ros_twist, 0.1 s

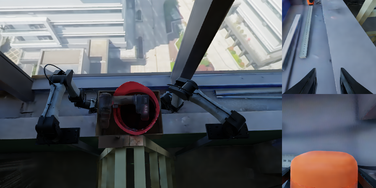R 296 -189 48, 41 11 -91, -8 -98 -16, 76. L 256 286 109, -11 -88 -46, -99 12 1, 36. Camera -176 23 1351, 40 -2 -92, -3 -100 1

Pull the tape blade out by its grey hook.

right_twist: {linear: {x: 0.016, y: 0.005, z: -0.017}, angular: {x: -0.08, y: 0.02, z: 0.02}}
right_gripper: {position: 0.074}
left_twist: {linear: {x: -0.003, y: -0.001, z: -0.001}, angular: {x: 0.00, y: 0.00, z: 0.00}}
left_gripper: {position: 0.036}
